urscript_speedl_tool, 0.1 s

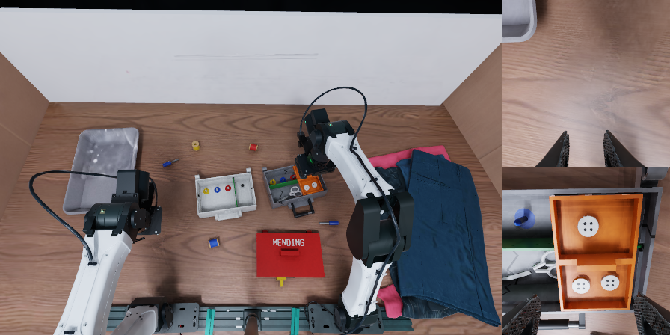R 197 770 367, -1 100 6, 97 0 24, 58. L -277 704 191, -23 94 24, 97 23 6, 21. Camera 876, 1 89 45, 100 -1 0

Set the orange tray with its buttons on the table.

speedl(in_tool([0.000, 0.000, 0.000, 0.00, 0.00, 0.00]), a=5) # right
rq_move(91) # right
speedl(in_tool([0.000, 0.000, 0.000, 0.00, 0.00, 0.00]), a=5) # left
rq_move(196) # left
